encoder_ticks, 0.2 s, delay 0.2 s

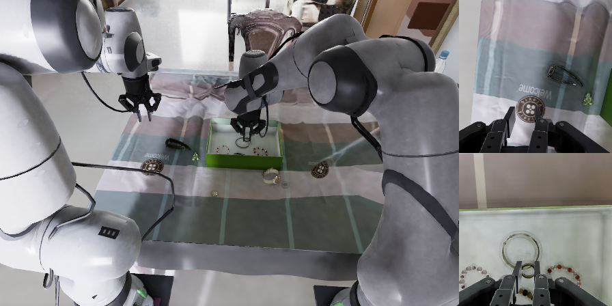R joints 23 38 3 -100 -4 138 29, 606 -14 48, 2 -1 -100, -2 -100 1, 19. L joints -4 6 9 -127 -1 132 -6, 538 345 179, 0 0 -100, 16 -99 0, 30. Camera -214 24 800, 70 2 -72, 6 -100 2
2314,2479,2078,912,2007,3623,2374,19,2000,2120,2145,606,2040,3556,1983,30

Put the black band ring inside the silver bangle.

2297,2529,2088,988,2016,3585,2340,0,2000,2120,2145,605,2040,3556,1983,30
